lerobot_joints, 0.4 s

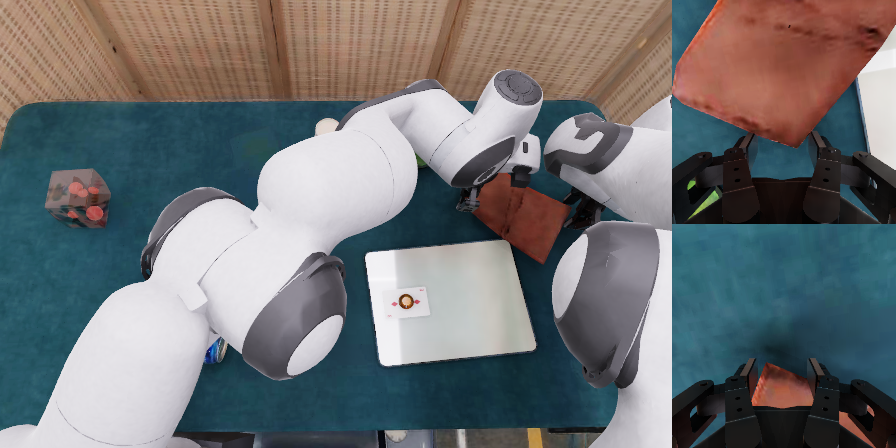R joints -2 32 -18 -115 18 143 16, 569 -441 55, 0 3 -100, -100 4 1, 45. L joints -29 55 -14 -72 13 126 3, 585 -226 54, -1 -2 -100, -100 5 0, 46. Camera 147 -22 891, 38 5 -92, 12 -99 -1
{"right_j1.pos": -1.5, "right_j2.pos": 31.5, "right_j3.pos": -17.8, "right_j4.pos": -114.6, "right_j5.pos": 18.5, "right_j6.pos": 142.6, "right_j7.pos": 15.9, "right_grip.pos": 53, "left_j1.pos": -29.0, "left_j2.pos": 54.6, "left_j3.pos": -14.3, "left_j4.pos": -72.1, "left_j5.pos": 12.8, "left_j6.pos": 125.8, "left_j7.pos": 3.1, "left_grip.pos": 54}

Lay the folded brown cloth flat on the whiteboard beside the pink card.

{"right_j1.pos": 0.8, "right_j2.pos": 23.2, "right_j3.pos": -18.8, "right_j4.pos": -128.7, "right_j5.pos": 18.5, "right_j6.pos": 148.9, "right_j7.pos": 17.7, "right_grip.pos": 53, "left_j1.pos": -27.9, "left_j2.pos": 45.3, "left_j3.pos": -16.1, "left_j4.pos": -89.3, "left_j5.pos": 13.0, "left_j6.pos": 133.8, "left_j7.pos": 2.1, "left_grip.pos": 54}
